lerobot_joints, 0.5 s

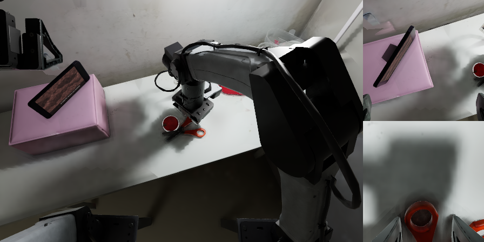R joints 34 123 87 -56 0 76, 323 -12 17, -3 -2 -100, -67 -75 3, 46. L joints 13 77 99 -84 7 10, 276 272 324, 49 0 -87, 1 -100 1, 98. Camera 48 5 569, 42 3 -91, 2 -100 -2
{"right_j1.pos": 33.7, "right_j2.pos": 123.2, "right_j3.pos": 87.3, "right_j4.pos": -56.2, "right_j5.pos": -0.4, "right_j6.pos": 75.6, "right_grip.pos": 47, "left_j1.pos": 13.1, "left_j2.pos": 76.6, "left_j3.pos": 98.6, "left_j4.pos": -83.5, "left_j5.pos": 6.6, "left_j6.pos": 10.3, "left_grip.pos": 100}

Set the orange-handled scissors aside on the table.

{"right_j1.pos": 33.4, "right_j2.pos": 122.4, "right_j3.pos": 84.7, "right_j4.pos": -52.7, "right_j5.pos": 0.0, "right_j6.pos": 74.8, "right_grip.pos": 47, "left_j1.pos": 13.1, "left_j2.pos": 76.6, "left_j3.pos": 98.6, "left_j4.pos": -83.5, "left_j5.pos": 6.6, "left_j6.pos": 10.3, "left_grip.pos": 100}
